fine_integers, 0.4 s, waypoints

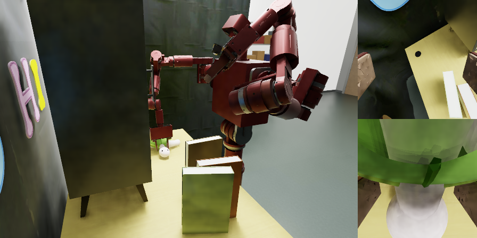R 362 -249 38, -1 18 -98, -100 -1 1, 65. L 386 385 587, 76 -1 -65, -33 -87 -37, 74. Camera 680 926 677, -32 -88 -34, -94 34 0
36156,-24885,3835,-21389,21277,1994,6468,38626,38510,58741,-25925,6921,-11921,7400

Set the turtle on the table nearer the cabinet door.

36041,-24699,3026,-21327,21307,2024,0,38623,38510,58748,-25927,6922,-11927,7400
